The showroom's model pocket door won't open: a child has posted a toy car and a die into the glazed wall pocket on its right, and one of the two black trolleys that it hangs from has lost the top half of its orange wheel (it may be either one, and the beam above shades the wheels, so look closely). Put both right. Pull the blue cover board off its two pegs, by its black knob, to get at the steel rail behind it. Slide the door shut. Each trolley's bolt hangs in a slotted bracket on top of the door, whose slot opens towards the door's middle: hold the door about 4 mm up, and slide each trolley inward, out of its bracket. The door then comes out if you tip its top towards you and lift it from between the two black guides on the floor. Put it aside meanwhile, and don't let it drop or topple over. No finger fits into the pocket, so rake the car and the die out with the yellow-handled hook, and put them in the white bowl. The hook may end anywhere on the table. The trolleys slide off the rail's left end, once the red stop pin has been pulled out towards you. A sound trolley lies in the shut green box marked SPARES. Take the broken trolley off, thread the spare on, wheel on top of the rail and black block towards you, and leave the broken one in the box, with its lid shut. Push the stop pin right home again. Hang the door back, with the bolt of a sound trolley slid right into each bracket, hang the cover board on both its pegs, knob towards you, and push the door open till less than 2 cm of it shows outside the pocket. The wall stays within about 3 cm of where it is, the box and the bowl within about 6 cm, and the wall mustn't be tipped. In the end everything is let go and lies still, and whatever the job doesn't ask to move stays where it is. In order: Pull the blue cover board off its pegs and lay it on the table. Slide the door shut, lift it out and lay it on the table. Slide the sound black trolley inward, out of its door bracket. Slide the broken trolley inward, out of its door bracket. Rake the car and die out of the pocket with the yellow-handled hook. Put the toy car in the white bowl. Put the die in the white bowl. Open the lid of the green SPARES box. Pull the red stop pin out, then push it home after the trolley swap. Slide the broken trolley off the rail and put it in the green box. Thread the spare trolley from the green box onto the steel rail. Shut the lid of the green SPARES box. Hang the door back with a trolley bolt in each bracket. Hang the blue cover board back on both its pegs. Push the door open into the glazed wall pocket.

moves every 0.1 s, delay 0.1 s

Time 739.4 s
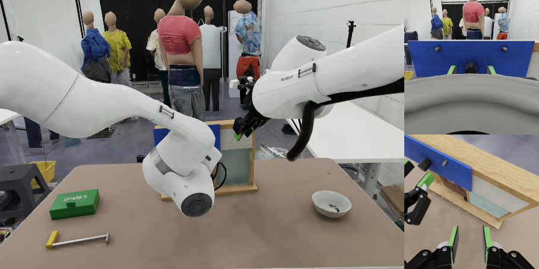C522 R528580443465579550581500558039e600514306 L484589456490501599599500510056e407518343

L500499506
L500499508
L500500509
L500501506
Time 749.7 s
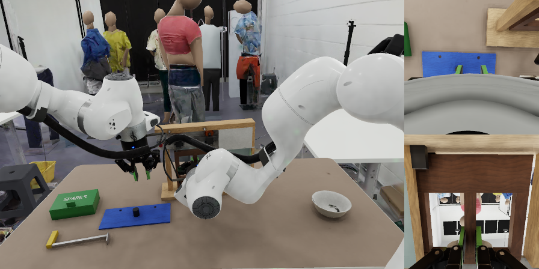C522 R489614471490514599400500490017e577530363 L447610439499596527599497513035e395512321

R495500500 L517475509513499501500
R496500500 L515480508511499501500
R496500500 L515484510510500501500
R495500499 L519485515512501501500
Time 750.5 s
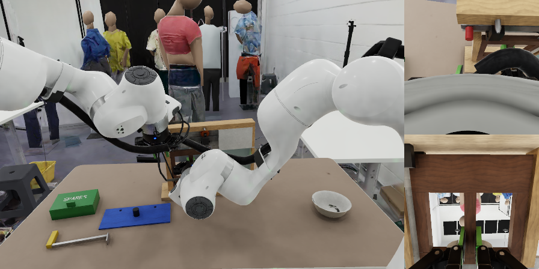C522 R485614470491514599400500491017e576531364 L464596448497581558599497510035e398512319

R500498499 L523494516510502501500
R500497499 L519495514509502501500
R500497500 L515496511507502501500
R500497500 L514496509506501500500
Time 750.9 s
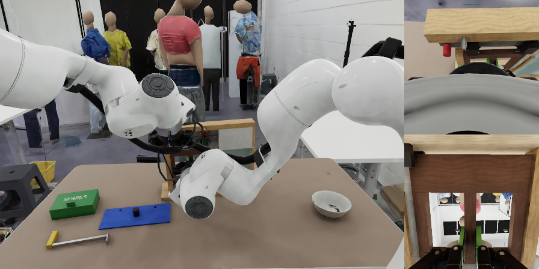C522 R485614470491514599400500491017e576531364 L472593454497574568600499506035e401513325

L511497507504501500500
L509498506504501500500
L507499505503500500500
L507499504503500500500
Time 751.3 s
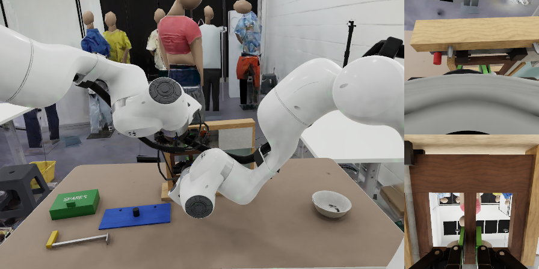C522 R485613470491514599400500491017e576531364 L476592458498568573600499504035e402513329

L505500502
L504500502501501500500
L505500503502501500500
L507499504
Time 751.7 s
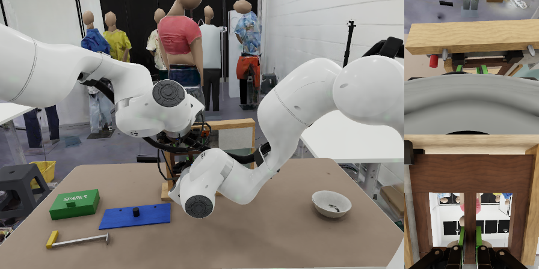C522 R485613470491514599400500491017e576531364 L478591459498566575600500504035e402514330

L508500504502500500500
L504500502
L502500500
hold
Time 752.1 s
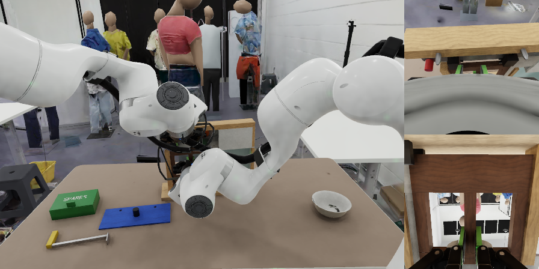C522 R485613470491514599400500491017e576531364 L480591460497564577600500503035e403514332

hold
L500504503
L500507507
L500511512
L501512515
L498509511
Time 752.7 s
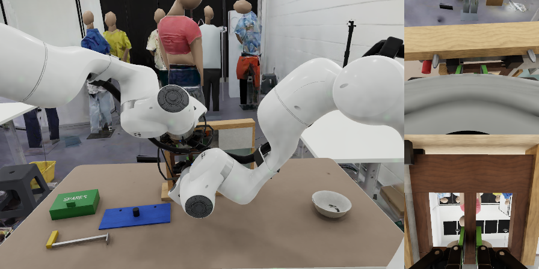C522 R485613470491514599400500491017e576531364 L480594463497565576600500503035e403515335

L493505510
L493499504
L491495499
L494490492
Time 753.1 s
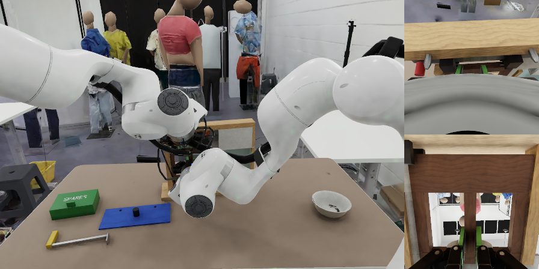C522 R485613470491514599400500490017e576531364 L481595464499565576600499502034e404515337

L497486487
L509491491
L520499496
L528503503
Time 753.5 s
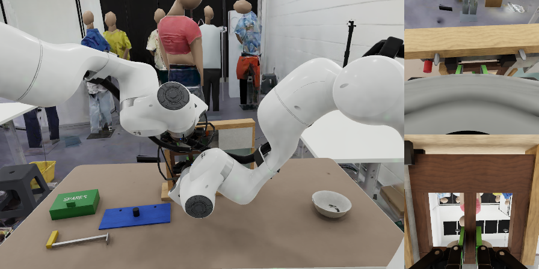C522 R485613470491514599400500491017e576531364 L482591460498564577600500503034e404515333

L532501506
L534500504
L533501503
L521503506
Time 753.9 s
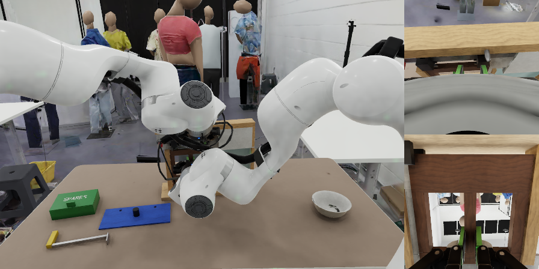C522 R485613470491514599400500491017e576531364 L495591461498564576600500503034e407517341

L511505509
L503509513
L501512514
L497510510
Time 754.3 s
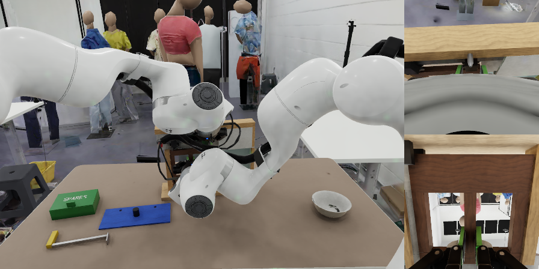C522 R485613470491514599400500491017e576531364 L499594465497564576600500504034e410520347

L495505505
L491500500
L488501498
L486502497
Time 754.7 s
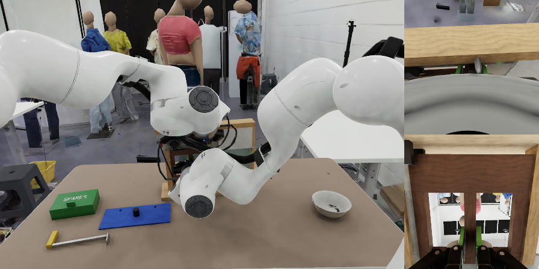C522 R485613470491514599400500491017e576531364 L496596468497564577600500504034e409520348

L486501497
L490500496
L494499496
L500494490
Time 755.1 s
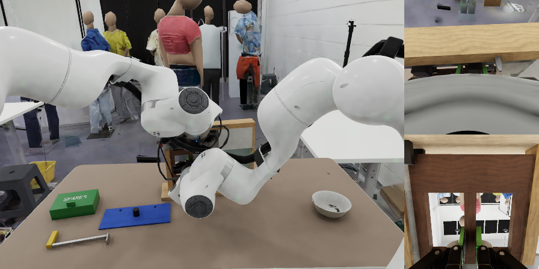C522 R485613470491514599400500491017e576531364 L491595467497564577600500504034e407518344

L503489484
L500488483
L494492487
L483496489
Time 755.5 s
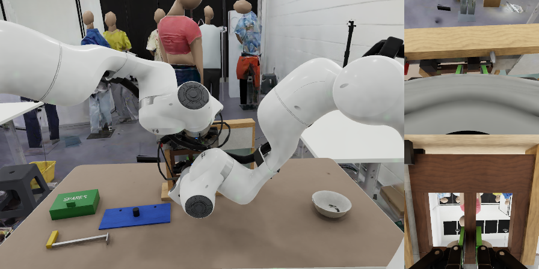C522 R485613470491514599400500491017e576531364 L491591462497564577600500504034e406516339

L475496488
L470499484496500500500
L470504482494500500500
L472507483492500499500
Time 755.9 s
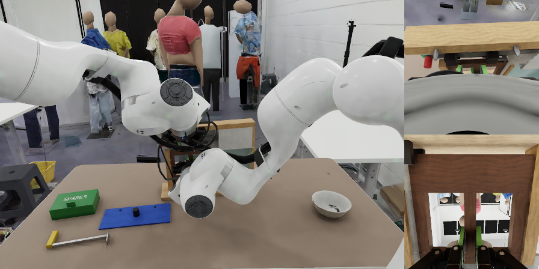C522 R485613470491514599400500491017e576531364 L480590457497566575600500504034e403514329

L471507483492500499500
L471506482492499499500
L471506481492499499500
L472506481492500499500
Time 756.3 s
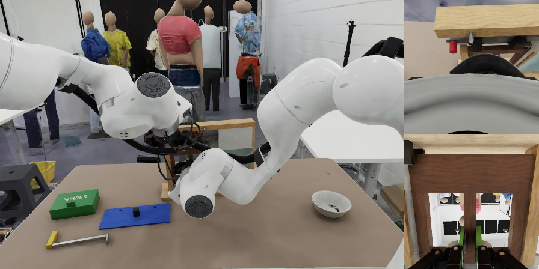C522 R485613470491514599400500491017e576531364 L468592450496574567600500506034e399512320

L471506482492500499500
L472507482492499499500
L472507482492499499500
L473506482492500499500
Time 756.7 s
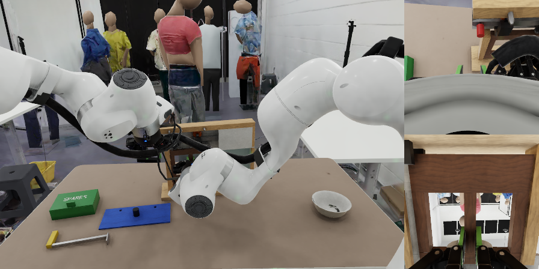C522 R485613470491514599400500491017e576531364 L455595443496581558600500507034e395512311

L472506482493500499500
L476506484493499499500
L479504486494499499500
L490502493497500499500
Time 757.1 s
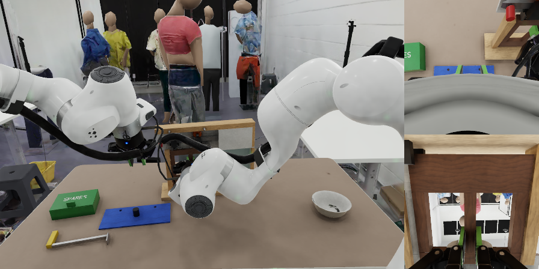C522 R485613470491514599400500491017e576531364 L444597436495587549600500509034e390513305

L492502494498500499500
L491504492497500499500
L492502494
L494500495498500500500
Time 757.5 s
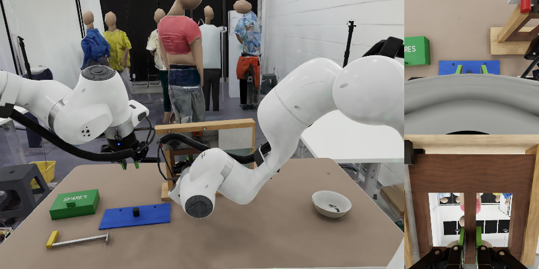C522 R485613470491514599400500491017e576531364 L440598434496589546600500509034e388513303

L495502494498500500500
L495502496
L495501497499500499500
L496502496498500499500
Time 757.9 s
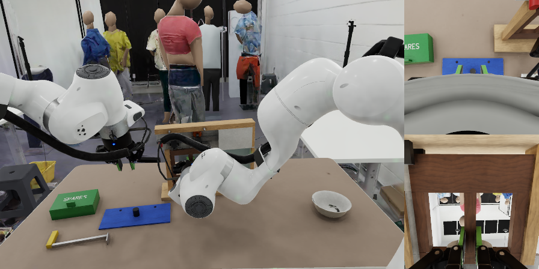C522 R485613470491514599400500491017e576531364 L437598433495590544600500510034e387513301

L497501497
L497501497
L497502496499500500500
L495502495498500500500
